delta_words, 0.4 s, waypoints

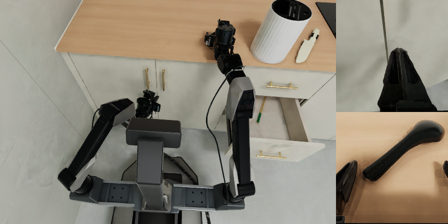R 246 578 787, 13 24 96, 99 1 -14, 103. L -47 881 647, 42 29 86, 90 0 -44, 0. Camera 797, 1 85 53, 100 -2 0

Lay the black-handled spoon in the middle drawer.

R down 8 away 6 tipaway 0 open 1 L right 2 up 7 near 15 cw 1
